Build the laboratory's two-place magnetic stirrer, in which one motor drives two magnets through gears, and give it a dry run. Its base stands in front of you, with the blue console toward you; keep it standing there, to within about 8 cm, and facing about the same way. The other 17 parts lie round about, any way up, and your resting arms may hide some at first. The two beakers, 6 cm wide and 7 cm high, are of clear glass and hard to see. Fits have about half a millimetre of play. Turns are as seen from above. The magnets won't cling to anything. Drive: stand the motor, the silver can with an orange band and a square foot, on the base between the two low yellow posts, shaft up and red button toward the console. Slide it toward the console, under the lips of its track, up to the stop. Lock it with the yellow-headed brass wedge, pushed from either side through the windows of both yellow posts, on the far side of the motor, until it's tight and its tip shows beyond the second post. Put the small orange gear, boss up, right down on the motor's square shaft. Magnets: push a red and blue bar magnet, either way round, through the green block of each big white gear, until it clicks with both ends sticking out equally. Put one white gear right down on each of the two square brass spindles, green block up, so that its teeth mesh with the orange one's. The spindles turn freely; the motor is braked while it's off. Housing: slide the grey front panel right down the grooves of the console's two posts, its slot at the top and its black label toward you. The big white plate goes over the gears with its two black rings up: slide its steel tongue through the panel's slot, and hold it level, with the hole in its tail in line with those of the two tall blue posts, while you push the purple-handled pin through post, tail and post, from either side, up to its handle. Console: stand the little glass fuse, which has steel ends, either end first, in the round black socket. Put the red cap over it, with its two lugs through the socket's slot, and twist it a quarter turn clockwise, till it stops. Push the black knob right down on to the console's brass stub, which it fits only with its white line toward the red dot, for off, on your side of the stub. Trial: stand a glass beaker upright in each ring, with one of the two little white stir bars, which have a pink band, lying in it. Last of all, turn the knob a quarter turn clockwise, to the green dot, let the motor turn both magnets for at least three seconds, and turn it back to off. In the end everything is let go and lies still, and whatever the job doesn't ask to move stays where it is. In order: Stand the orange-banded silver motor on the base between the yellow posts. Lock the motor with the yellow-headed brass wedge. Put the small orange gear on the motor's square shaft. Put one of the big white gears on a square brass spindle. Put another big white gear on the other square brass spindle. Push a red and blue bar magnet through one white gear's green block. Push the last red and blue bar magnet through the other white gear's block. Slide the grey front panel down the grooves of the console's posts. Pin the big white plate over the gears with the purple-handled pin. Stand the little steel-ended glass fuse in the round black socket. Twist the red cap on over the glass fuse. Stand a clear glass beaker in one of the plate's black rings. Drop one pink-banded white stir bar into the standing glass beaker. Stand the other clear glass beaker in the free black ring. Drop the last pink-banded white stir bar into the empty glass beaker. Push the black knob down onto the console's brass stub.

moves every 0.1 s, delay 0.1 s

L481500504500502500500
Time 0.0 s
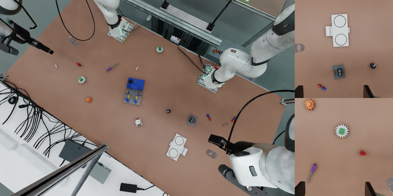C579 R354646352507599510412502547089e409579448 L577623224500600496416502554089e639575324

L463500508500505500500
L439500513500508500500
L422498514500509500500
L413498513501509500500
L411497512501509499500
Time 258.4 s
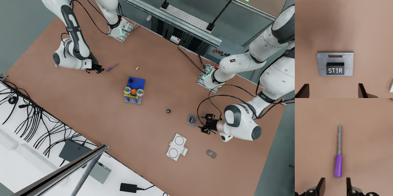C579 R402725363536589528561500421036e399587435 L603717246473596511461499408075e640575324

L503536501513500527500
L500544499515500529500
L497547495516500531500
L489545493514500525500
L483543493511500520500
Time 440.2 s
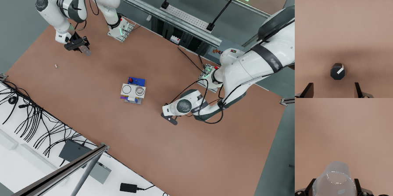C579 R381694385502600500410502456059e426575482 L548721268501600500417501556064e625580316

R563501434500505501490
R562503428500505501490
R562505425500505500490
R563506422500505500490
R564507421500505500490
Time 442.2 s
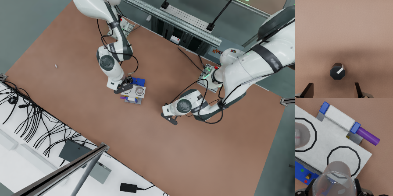C579 R460703317503600502407504462059e425591422 L548721268501600500417501556064e625580316

R496510486497503503490
R496511486497503503490
R496510486497503503490
R496509486497503503490
R496508487497503503490
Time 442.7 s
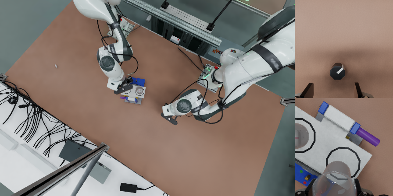C579 R460704316504600502407504462059e425592421 L548721268501600500417501556064e625580316

R496508487497503503490
R498507489498502502490
R500505492
R500502494
R500500497
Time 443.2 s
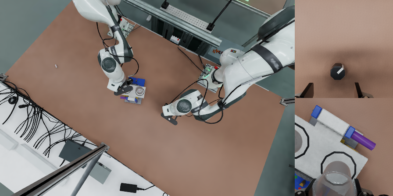C579 R459706314501600500407501464059e425593420 L548721268501600500417501556064e625580316

hold
R500498501
R500498502
R500499502
R499499502
R499499502
R499499502
R499499502
R499499502
R499499502
R499499502
R499499502
R499499502
R499499502
R499499502
R499499502
R499499502
R499500501
R499502501
R499503501
R499504501
R500504501
R500504502
R500504501
R500503501
R500503501
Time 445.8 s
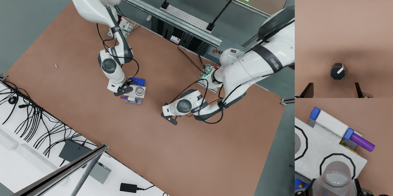C579 R459707313501600500406501465059e425594419 L548721268501600500417501556064e625580316

R501502500
hold
R501501498
R501500498
hold
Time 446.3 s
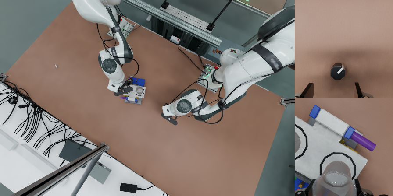C579 R459707313501600500407501464059e425594419 L548721268501600500417501556064e625580316

hold
R500500498
R501500497
R501500498
R501500498
R501500498
R501500498
R501500498
R501500498
R501500498
R501500498
R500500498
R500500498
R500500498
R500500498
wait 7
R500502500
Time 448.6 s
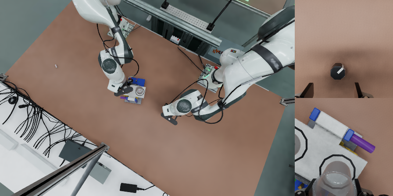C579 R459707313501600500407501464059e425594419 L548721268501600500417501556064e625580316

hold
R500501500500500500520
R500501500500500500520
R500500500500500501520
R500500500500500501516
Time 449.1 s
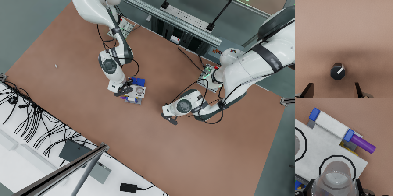C579 R459708312501600500407501464069e425594418 L548721268501600500417501556064e625580316

hold
hold
hold
hold
hold
hold
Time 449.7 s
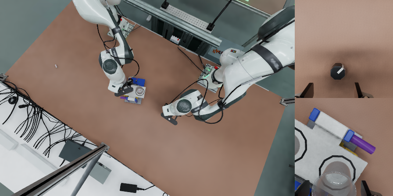C579 R459708312500600500407500464079e425594418 L548721268501600500417501556064e625580316

hold
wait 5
R500488501
R500476501
R494464503500500499500
R489456507
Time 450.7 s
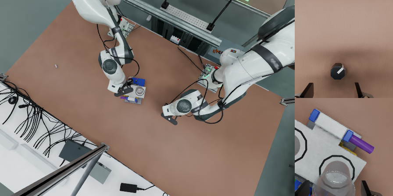C579 R459705312500600500406500465079e425594419 L548721268501600500417501556064e625580316

R469461519500499495500
R451469529501499493500
R431481539501498490500
R420491546501497489500
R417496551499497489500
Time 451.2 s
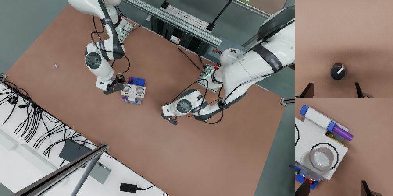C579 R444695315504600501406504465079e422588426 L548721268501600500417501556064e625580316

R419497550497497489500
R422497550495497489500
R424496549494498489500
R425496547493498489460
R425496546492498490460
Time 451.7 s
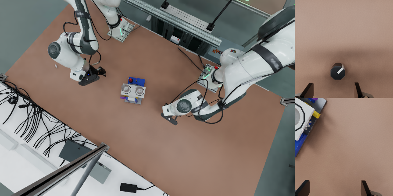C579 R411695329517599502409516463079e414582438 L548721268501600500417501556064e625580316

R426496544491498490460
R427497544491498491462
R428496543490499491477
R429496543490499491488
R430495542489499491500
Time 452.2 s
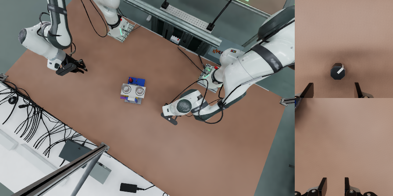C579 R379695343527596495411522460029e409580445 L548721268501600500417501556064e625580316

R430494541488498491500
R430495539488498491500
R429495536487499492500
R426496531486499493500
R424499527486499493500
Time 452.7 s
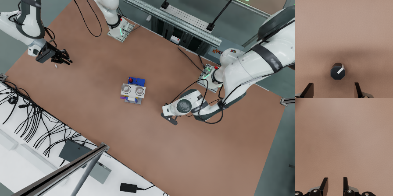C579 R349693360535593485414525457027e402580448 L548721268501600500417501556064e625580316

R422501526485499494500
R420502524485499494500
R418502524484500495500
R417502523484500496500
R416502523483500498500
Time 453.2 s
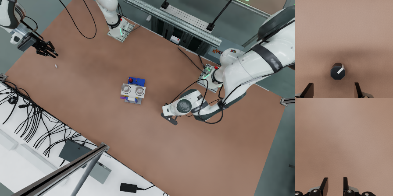C579 R320693374540587472415524453027e389586447 L548721268501600500417501556064e625580316

R416502523482500498500
R421512521482500499500
R425522520482501500500
R436543515481501502500e446545509
R446560511481501502500e449548510
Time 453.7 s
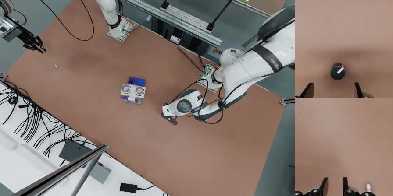C579 R291697385540581458414517451027e371597447 L548721268501600500417501556064e625580316

R456570506481501503500
R460574502482503505500
R468562497484503505500
R475548493487503505500
R481524491490503504500
